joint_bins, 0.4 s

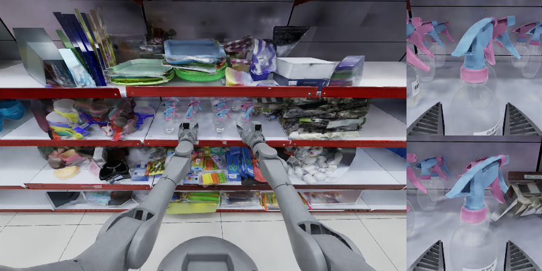R joints -39 -1 -1 -76 1 -12 1, 779 -230 51, 96 2 -27, 2 -100 0, 84. L joints 33 -5 14 -66 -3 8 15, 793 110 50, 96 1 -26, 1 -100 -1, 84. Camera 56 27 611, 75 0 -66, 0 -100 0

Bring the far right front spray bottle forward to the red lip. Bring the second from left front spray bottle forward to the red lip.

129 128 128 128 128 127 128 110 127 132 133 128 121 128 131 118
